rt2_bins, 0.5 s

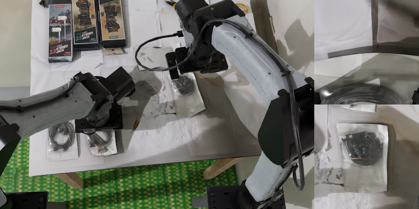R 327 -168 115, -1 0 -100, 19 -98 0, 97. L 213 76 14, -2 1 -100, 6 -100 -1, 73. Camera 2 -5 849, 31 -9 -95, -3 -100 8

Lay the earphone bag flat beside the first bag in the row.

0 129 128 128 128 127 128 4 128 128 128 129 128 128 21
